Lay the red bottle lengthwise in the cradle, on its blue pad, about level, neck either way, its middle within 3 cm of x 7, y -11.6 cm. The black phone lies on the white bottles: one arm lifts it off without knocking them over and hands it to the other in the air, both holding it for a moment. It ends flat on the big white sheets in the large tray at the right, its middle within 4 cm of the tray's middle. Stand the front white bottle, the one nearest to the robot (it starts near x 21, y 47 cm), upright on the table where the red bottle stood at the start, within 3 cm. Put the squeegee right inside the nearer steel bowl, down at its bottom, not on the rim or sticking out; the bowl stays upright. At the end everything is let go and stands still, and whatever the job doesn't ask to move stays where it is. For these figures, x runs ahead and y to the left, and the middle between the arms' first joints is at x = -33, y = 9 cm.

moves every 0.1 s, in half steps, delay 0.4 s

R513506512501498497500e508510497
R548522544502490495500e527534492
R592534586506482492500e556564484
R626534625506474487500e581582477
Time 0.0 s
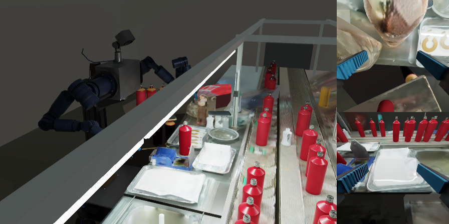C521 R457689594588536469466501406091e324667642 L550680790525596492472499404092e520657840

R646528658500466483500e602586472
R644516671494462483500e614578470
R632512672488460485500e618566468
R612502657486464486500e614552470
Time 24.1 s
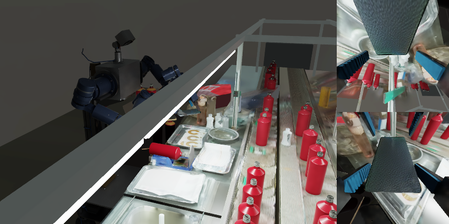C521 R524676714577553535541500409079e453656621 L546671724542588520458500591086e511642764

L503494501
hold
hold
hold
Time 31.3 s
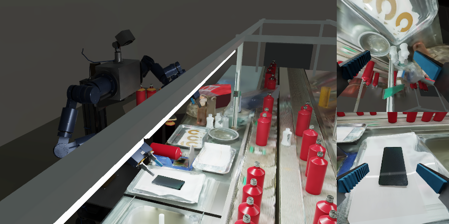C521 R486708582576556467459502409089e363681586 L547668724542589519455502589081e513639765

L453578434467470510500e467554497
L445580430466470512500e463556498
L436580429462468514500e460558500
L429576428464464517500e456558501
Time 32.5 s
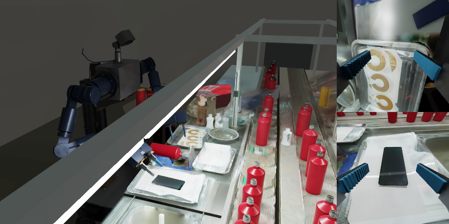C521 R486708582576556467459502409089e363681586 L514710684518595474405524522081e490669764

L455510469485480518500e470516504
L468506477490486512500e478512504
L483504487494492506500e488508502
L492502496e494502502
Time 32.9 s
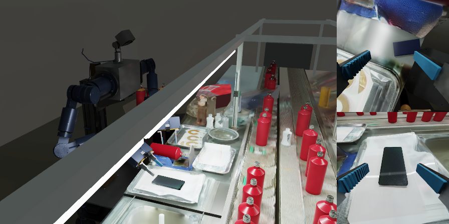C521 R486708582576556467459502409089e363681586 L500716673509591461400508495080e481675765

hold
hold
hold
hold
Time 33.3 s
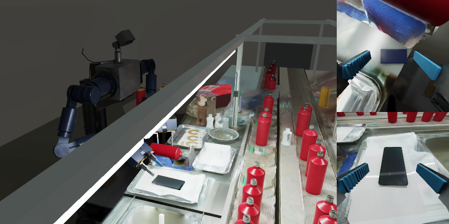C521 R486708582576556467459502409089e363681586 L494717669506589455401499485080e477678765

L498510501
L496520501
L496522501501500502500
L496522501
L498520501
L500518500
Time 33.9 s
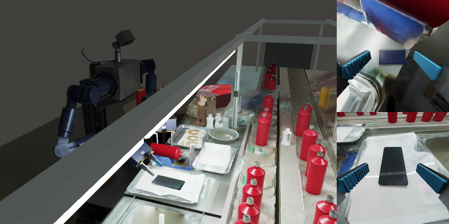C521 R486708582576556467459502409089e363681586 L493718669506589454401499485080e476678765

L500512500
L500508500
L500504500500500500469
L500500500500500500469
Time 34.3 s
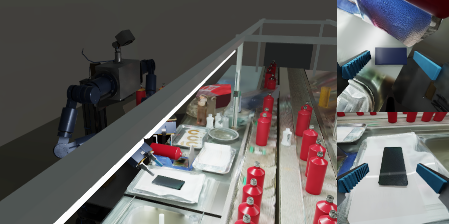C521 R486708582576556467459502409089e363681586 L493722669505589455401499485080e476679767

L500500500498500501486
L498502501498500501487
L500502500500500500487
L500488500
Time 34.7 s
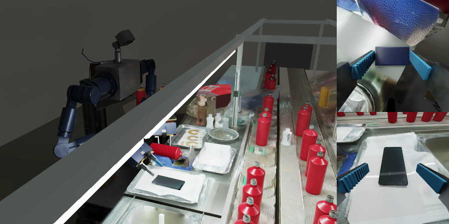C521 R486708582576556467459502409089e363681586 L494723669506589455401499485063e476680767

L501478502
L503474503
L505474502
L508476506
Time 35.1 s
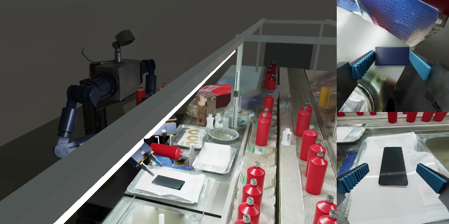C521 R486708582576556467459502409089e363681586 L493723669506589454401499485063e476680767

L511476507
L511478507
L511476507
L510476509
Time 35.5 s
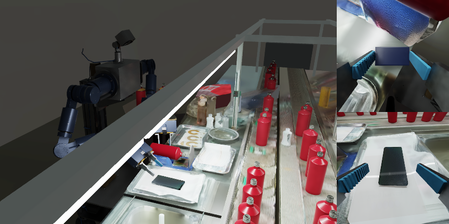C521 R486708582576556467459502409089e363681586 L494719670506589455401499485063e476679767

L510478509e524492502
L508488504e522494503
L504496501
hold
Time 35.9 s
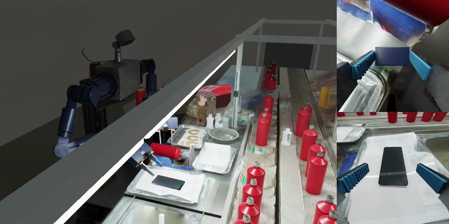C521 R486708582576556467459502409089e363681586 L496714672506589455401499485063e478678766

hold
L520502503502494499490e506496500
L572508512506480498490e524488502
L637510527509464495490e546476503
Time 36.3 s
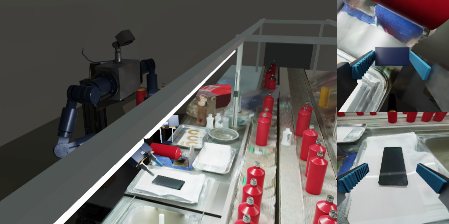C521 R486708582576556467459502409089e363681586 L497711672505589454401498485063e481677766

L693502547508450493490e564464507
L725486564507440491490e575452507
L742468583506432492490e581436507
L737448598500430494490e578428510
L714436606494432496490e572426512
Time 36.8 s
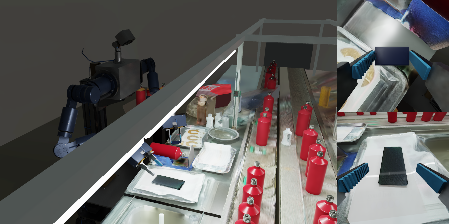C521 R486708582576556467459502409089e363681586 L517713677515591461406501466063e488673766

L681430601490438497490e562426514
L642432587490448497490e549432512
L600444566491462499490e535444509
L555466540494478500490e519468506
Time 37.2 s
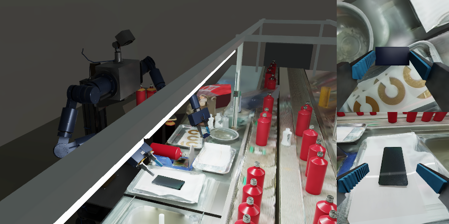C521 R486708582576556467459502409089e363681586 L566707696535591477435506424063e503660768

L520486514497492499490e507488502
L505496502
hold
hold
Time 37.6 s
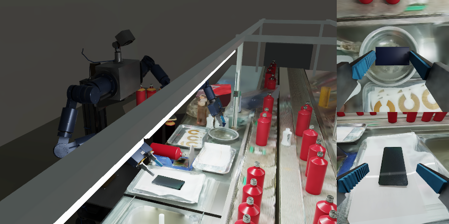C521 R486708582576556467459502409089e363681586 L593695712542589484464501407063e513647770

hold
L500510500
L500522500
L500526500
L500526500
L498526501
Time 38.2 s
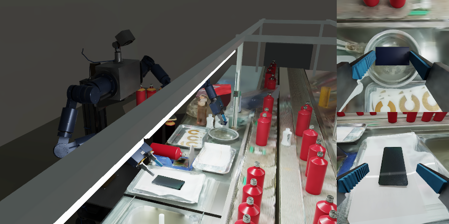C521 R486708582576556467459502409089e363681586 L594694713543589485466500406063e513647771

L498526501e507510514
L500526500e508508516
L501526502
L501526502
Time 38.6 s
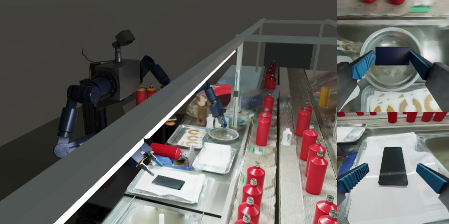C521 R486708582576556467459502409089e363681586 L594699713543589484466500406063e513649771

L500526500
L500526500
L500526500
L500526500
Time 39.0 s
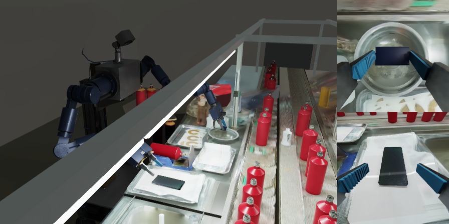C521 R486708582576556467459502409089e363681586 L594704713543589484466500406063e513651773

L500524500
L499526503
L501526502e506504511
L500526500e508502510
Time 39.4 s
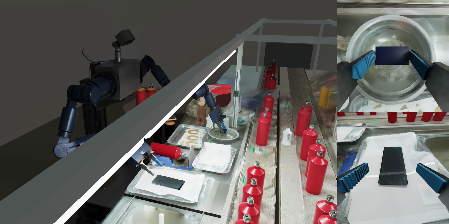C521 R486708582576556467459502409089e363681586 L594710713543589484466500406063e513652774

L501524502
L500522500
L500518500
L500512500
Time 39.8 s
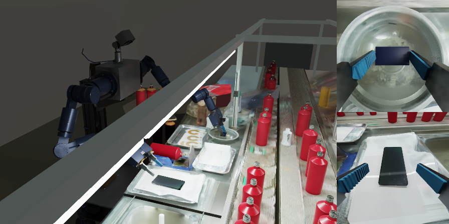C521 R486708582576556467459502409089e363681586 L594715713543589485466500406063e513654775

L500508500
L500504500500500500514
L500500500500500500511
hold
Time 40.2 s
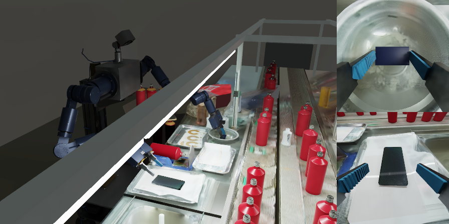C521 R486708582576556467459502409089e363681586 L594719713543589485466500406063e513654775

hold
hold
hold
L500490500
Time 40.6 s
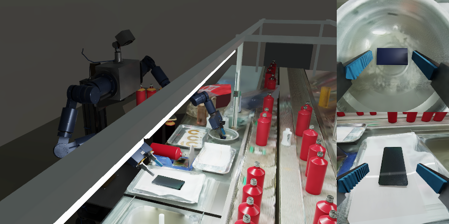C521 R486708582576556467459502409089e363681586 L594720713543589485466500406074e513655775

L500480500
L500476500
L501474502500498500500
L498476505499490498494
L494478506499486496494
L492480507501482496492e499506503
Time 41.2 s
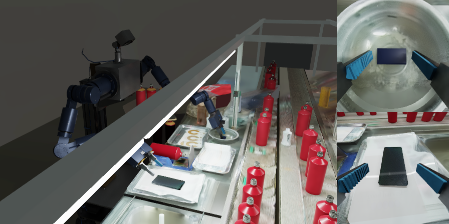C521 R486708582576556467459502409089e363681586 L594718713543589485466500406074e513655775

L493482509501478496493e500502500
L493480509500478494491
L490478508500478494493
L488478508500478494491
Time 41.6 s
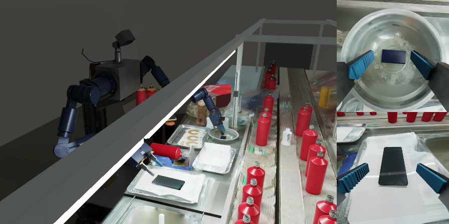C521 R486708582576556467459502409089e363681586 L594712715546588488474500403066e512655775

L491478510500480494493
L491480510500480494491
L491478510500478494493
L495488504499488498500e505490496
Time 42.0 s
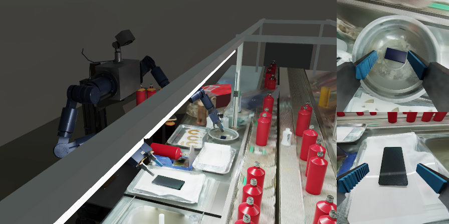C521 R486708582576556467459502409089e363681586 L592708717551586496492500400054e511655774

Le508492504
hold
hold
hold
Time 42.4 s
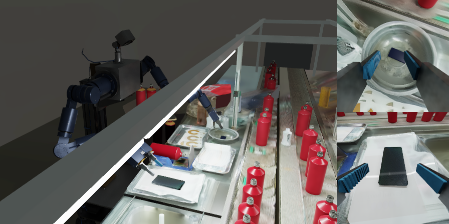C521 R486708582576556467459502409089e363681586 L590704718554584503506499400044e510655771

L497496510503496497500e498506501
L492490537507488491500e491520505
L485478571510476486500e483538512
L472470599510464481500e476550517
L455462616512458479500e471556519
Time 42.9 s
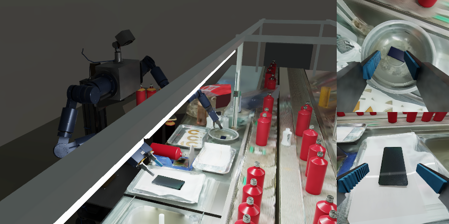C521 R486708582576556467459502409089e363681586 L589704718554584504507500400044e510656772

L441462621507454478500e467556520
L434468613501454480500e467552520
L438476593501462485500e473540518
L457488558501478491500e481526511
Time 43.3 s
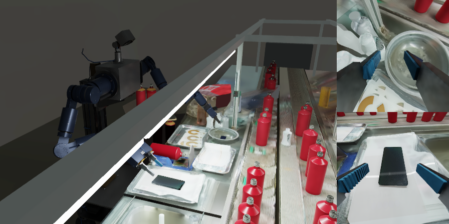C521 R486708582576556467459502409089e363681586 L585698735561576521528504404044e506663774

L484496521499492496500e491510505
L497500503
hold
hold
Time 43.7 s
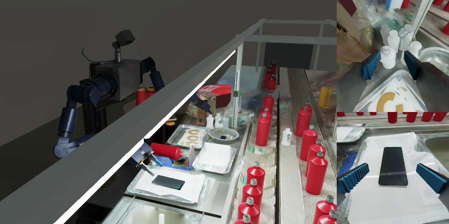C521 R486708582576556467459502409089e363681586 L573691756561568541556500417044e501672778

hold
L504508505
L510514509
L510518511
L510518511
L512518509
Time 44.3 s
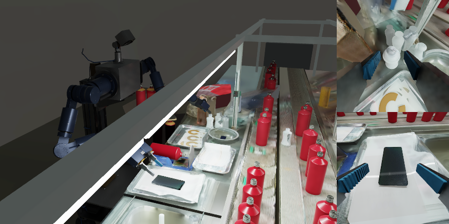C521 R486708582576556467459502409089e363681586 L572691758561567542558499418044e500674779

L512518509
L512516510
L512518509
L511516507
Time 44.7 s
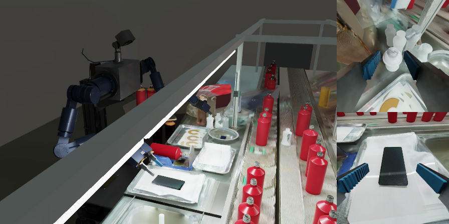C521 R486708582576556467459502409089e363681586 L574694760561567543558499418044e500675781

L509514507
L506508504
L503506503
L503502501500500500468
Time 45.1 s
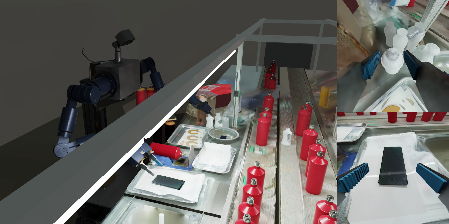C521 R486708582576556467459502409089e363681586 L576698762561567543558499418044e500676783

L500500500500500500468
L500500500500500500485
L500500500500500500486
L500500500500500500487
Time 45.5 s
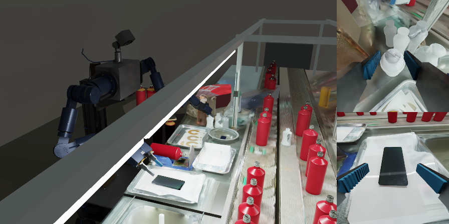C521 R486708582576556467459502409089e363681586 L577700763561567543558499418035e500676784

L500500500500500500487
L500490500
L499478498
L495476498500506500490
L490478495500510500490
L487480494500512500490
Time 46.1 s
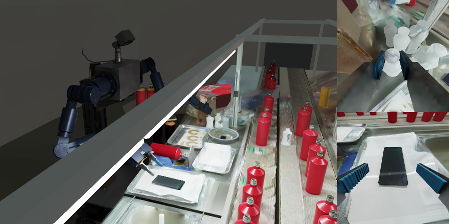C521 R486708582576556467459502409089e363681586 L577700763561567543558500418025e500676784

L485482493500516500490
L485482493500516500490e485516505
L485484493500514500490e484514502
L484484491500514500490
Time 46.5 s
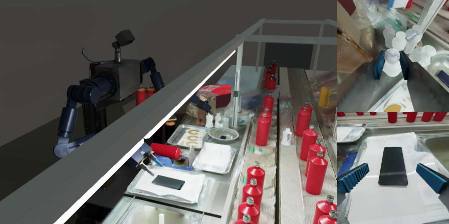C521 R486708582576556467459502409089e363681586 L576695762563567539553499415025e500676785

L483482493500516500490
L483482493500516500490
L485484493500514500490
L485484493500514500490
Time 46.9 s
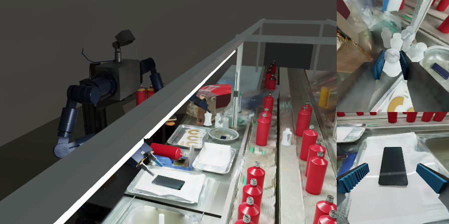C521 R486708582576556467459502409089e363681586 L573691760567567531543499410025e498679787

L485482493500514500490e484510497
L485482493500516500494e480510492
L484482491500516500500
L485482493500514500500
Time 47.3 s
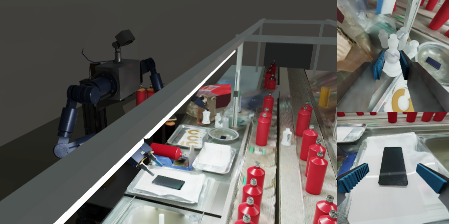C521 R486708582576556467459502409089e363681586 L570686759571567524532499405022e498680788

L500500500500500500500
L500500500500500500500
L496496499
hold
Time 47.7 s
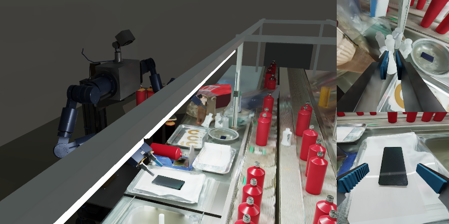C521 R486708582576556467459502409089e363681586 L566682757573566515521500402013e496682788

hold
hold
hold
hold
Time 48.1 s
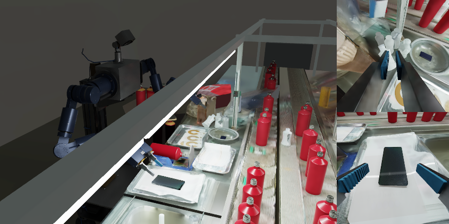C521 R486708582576556467459502409089e363681586 L566682757573566514520499402013e496682789

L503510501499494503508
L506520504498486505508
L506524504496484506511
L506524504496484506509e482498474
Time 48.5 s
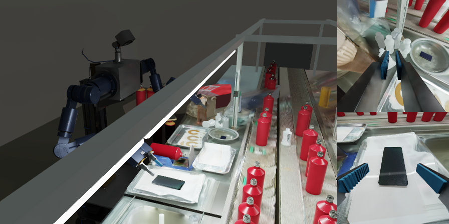C521 R486708582576556467459502409089e363681586 L566682757573566514520499402013e496682788

L506524504498484507511e484496474
L506526504496482508509
L508522504496484506511
L508524504498484505509
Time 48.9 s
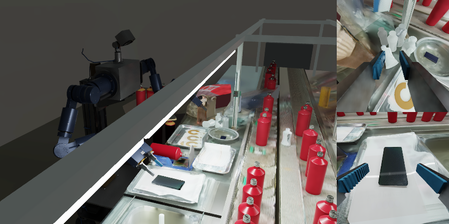C521 R486708582576556467459502409089e363681586 L567686758569569520529499404028e495682787

L506524504498484505511
L505522502496484506509
L505522502496484506510
L506522504498484505508
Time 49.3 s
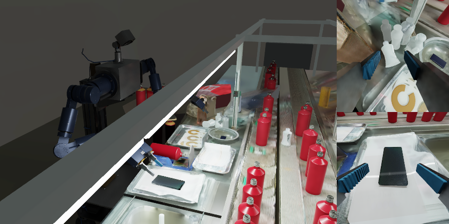C521 R486708582576556467459502409089e363681586 L568692760562573528541499409045e493680782

L505514502499492503500
L503512501497494503500
L503516501498490505500
L503516501499490504500e513490502
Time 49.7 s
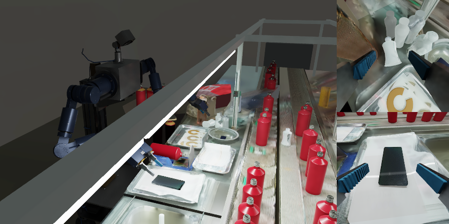C521 R486708582576556467459502409089e363681586 L569697761556576533552499415062e493678779

L503514501499492503500e515494507
L503512501499494503500
L503512501499494503500
L503510501
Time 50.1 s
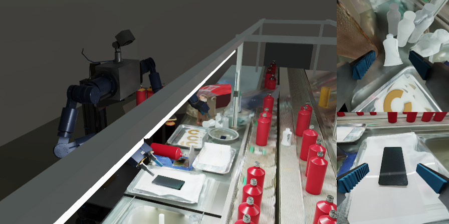C521 R486708582576556467459502409089e363681586 L570701761551578535558499418063e494677778

L500510500498496501500
L500510500498494501500
L500510500
L500508500499496503500e513496508
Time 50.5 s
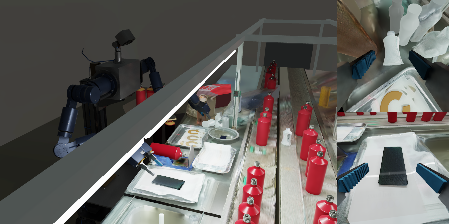C521 R486708582576556467459502409089e363681586 L570703761548579537562500421063e496676778

L500506500e515494507
L503504501500498500500
L503506501
L501504502501496502500
